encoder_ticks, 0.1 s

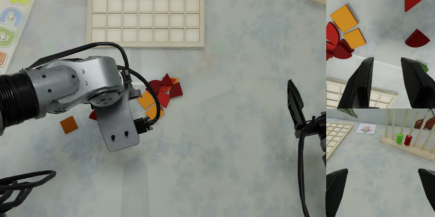R joints 5 -16 -24 -34 17 34 30, 275 -232 110, 93 19 -32, 20 -98 -1, 82. L joints -103 54 -110 -9 4 -6 -58, 250 92 49, 1 0 -100, -30 95 0, 32. Camera 151 5 686, 13 1 -99, 3 -100 0
2107,1864,1773,1667,2245,2434,2387,82,874,2665,802,1942,2089,1983,1391,32

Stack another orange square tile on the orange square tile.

2107,1864,1773,1667,2245,2434,2387,82,882,2589,847,1862,1992,2243,1370,30
